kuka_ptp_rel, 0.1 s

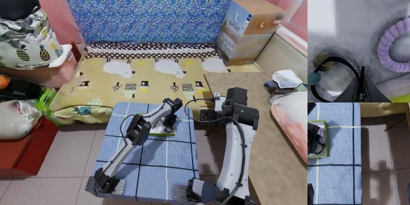R joints -14 76 99 -84 -6 -12, 273 -277 328, 49 -1 -87, 0 -100 1, 98. L joints -39 150 137 -74 9 -107, 384 -114 25, -5 -15 -99, 93 -38 1, 8. Camera -93 -17 869, 63 3 -78, 8 -100 2

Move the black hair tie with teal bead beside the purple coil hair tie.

L: PTP_REL {A1 -0.01, A2 0.22, A3 0.23, A4 -0.09, A5 0.01, A6 -0.01}
L: GRIP(2.4)
